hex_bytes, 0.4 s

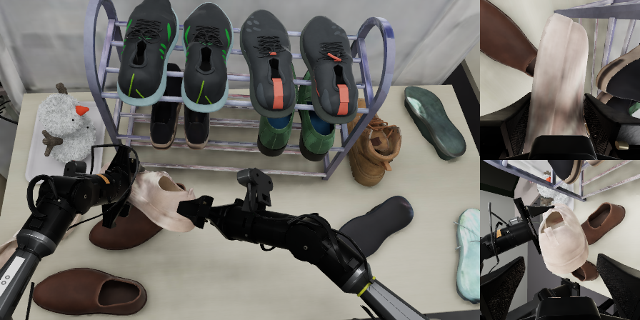R -9 731 241, -77 55 33, 59 80 5, 99. L -158 812 331, 31 84 44, 19 -51 84, 65. Camera 1046, 8 90 44, 100 -9 0

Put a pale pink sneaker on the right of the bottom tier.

7F77FA8048047F67F90007F88017FB800800800C3B
